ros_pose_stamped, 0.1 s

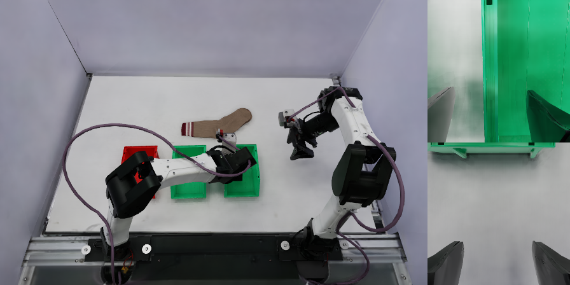R 294 -258 145, -6 65 -75, 100 1 -7, 62. L 253 -37 44, 61 -3 -79, -1 -100 3, 62. Camera -177 12 946, 52 -1 -85, -1 -100 1
right_pose: {position: {x: 0.2938, y: -0.2575, z: 0.1447}, orientation: {x: -0.666, y: -0.658, z: -0.224, w: 0.270}}
right_gripper: {position: 0.0621}
left_pose: {position: {x: 0.2530, y: -0.0372, z: 0.0437}, orientation: {x: 0.946, y: 0.001, z: 0.323, w: 0.015}}
left_gripper: {position: 0.0620}

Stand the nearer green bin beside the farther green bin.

right_pose: {position: {x: 0.2940, y: -0.2573, z: 0.1450}, orientation: {x: -0.666, y: -0.658, z: -0.225, w: 0.270}}
left_pose: {position: {x: 0.2565, y: -0.0420, z: 0.0528}, orientation: {x: 0.942, y: 0.005, z: 0.335, w: 0.028}}
left_gripper: {position: 0.0625}
